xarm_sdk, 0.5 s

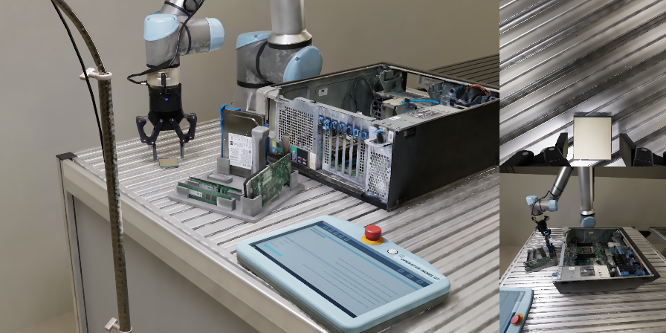R 140 -390 25, 0 0 -100, 48 87 0, 58. Camera 1391 -1158 567, -72 59 -37, 63 78 0
arm.set_servo_cartesian([140.4, -389.5, 25.5, 180.0, -0.2, 151.0])
arm.set_gripper_position(569)

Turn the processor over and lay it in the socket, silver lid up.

arm.set_servo_cartesian([140.4, -389.7, 18.9, 180.0, -0.2, 151.0])
arm.set_gripper_position(565)
